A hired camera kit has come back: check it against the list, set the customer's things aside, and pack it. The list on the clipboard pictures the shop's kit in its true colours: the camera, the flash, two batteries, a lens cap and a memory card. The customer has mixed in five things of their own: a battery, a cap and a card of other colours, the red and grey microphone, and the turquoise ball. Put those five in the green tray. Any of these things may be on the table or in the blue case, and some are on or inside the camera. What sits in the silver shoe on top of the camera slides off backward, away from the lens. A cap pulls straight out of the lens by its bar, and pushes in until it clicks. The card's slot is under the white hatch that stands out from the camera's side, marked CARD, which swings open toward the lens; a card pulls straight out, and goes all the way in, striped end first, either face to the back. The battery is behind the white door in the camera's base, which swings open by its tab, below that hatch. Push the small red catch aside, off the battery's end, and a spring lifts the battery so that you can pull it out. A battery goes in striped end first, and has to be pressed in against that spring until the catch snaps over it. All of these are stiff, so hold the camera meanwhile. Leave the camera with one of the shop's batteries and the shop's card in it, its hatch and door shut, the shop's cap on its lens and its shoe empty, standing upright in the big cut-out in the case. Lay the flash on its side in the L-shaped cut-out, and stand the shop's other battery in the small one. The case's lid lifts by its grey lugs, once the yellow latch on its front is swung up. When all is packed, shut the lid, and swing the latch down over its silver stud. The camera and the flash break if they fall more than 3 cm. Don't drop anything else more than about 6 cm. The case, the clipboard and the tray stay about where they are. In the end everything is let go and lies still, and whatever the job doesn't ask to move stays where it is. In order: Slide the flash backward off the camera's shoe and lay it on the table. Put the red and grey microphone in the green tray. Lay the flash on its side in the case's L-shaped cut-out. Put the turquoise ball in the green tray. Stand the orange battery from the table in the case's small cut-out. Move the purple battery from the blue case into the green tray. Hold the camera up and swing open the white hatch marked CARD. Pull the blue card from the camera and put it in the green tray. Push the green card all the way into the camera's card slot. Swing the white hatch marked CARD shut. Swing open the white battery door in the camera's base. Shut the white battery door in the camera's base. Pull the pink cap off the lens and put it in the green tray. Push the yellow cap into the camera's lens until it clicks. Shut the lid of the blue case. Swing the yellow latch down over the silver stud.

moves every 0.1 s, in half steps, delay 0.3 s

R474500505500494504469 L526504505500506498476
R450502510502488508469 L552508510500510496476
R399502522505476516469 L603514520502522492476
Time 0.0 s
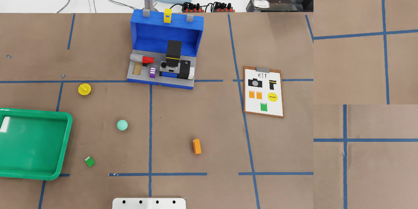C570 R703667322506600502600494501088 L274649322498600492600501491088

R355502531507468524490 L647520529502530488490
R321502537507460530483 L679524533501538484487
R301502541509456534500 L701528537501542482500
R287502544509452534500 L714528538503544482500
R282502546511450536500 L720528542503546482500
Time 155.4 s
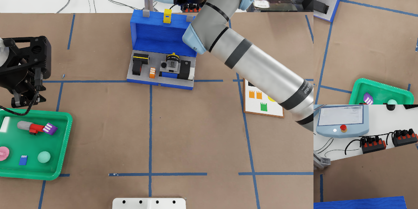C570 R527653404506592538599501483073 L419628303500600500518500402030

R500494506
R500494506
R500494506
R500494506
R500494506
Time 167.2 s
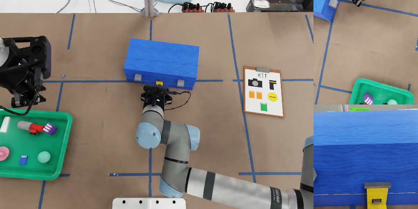C570 R496704343510562578599500486000 L419628303500600500518500402030

R502506496
R502506496
R502506496
R502506496
R502506496
R499492478500500500540 L500500500500500500540
R497478462500500500540 L500500500500500500540
R494444440500500500540 L500500500500500500540
R491414424500500500540 L500500500500500500540
R493410428500500500540 L500500500500500500540
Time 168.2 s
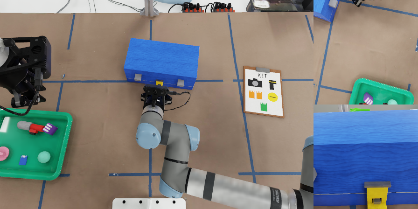C570 R496704343511561578599501486001 L419628303500600500518500402030

R496414438500500500540 L500500500500500500532
R498438456500500500540 L500500500500500500519
R499460472498500500540 L500500500500500500518
R499478484498500500535 L500500500500500500511
R500490490498500500520
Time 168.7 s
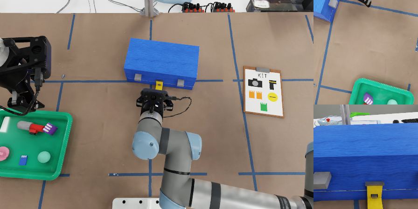C570 R495693334511561578599500486047 L419628303500600500518500402074

R500498494500500500509
R500500494500500500508
R500502496
hold
hold
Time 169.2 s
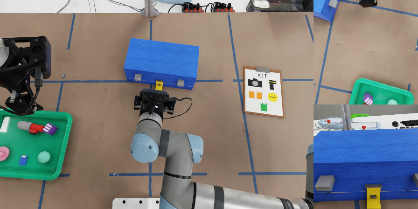C570 R495689332511561578599500486087 L419628303500600500518500402088

hold
hold
hold
hold
hold
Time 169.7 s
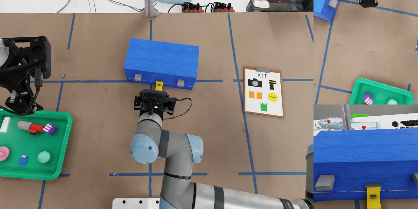C570 R495689332511561578599500486088 L419628303500600500518500402088

hold
hold
hold
hold
hold
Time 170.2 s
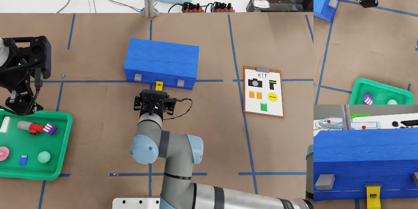C570 R495689331511561578599500486088 L419628303500600500518500402088

hold
hold
hold
hold
hold
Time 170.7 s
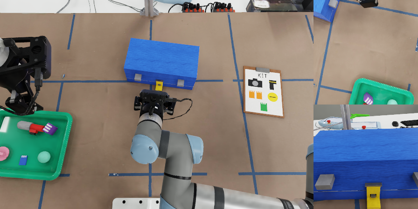C570 R495689331511561578599500486088 L419628303500600500518500402088

done
